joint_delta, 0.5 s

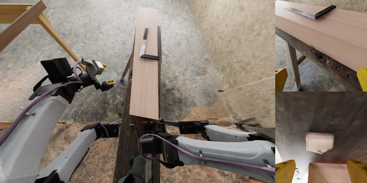R joints 95 100 57 -45 27 -95, 47 -14 28, 45 6 -89, -17 99 -2, 69. L joints 12 67 44 -22 57 47, 303 229 203, 54 -75 -38, -83 -54 -11, 94. Camera 78 91 565, 32 -4 -95, -3 -100 3

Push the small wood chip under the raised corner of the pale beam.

R519487513464478526501 L500500500500500500499
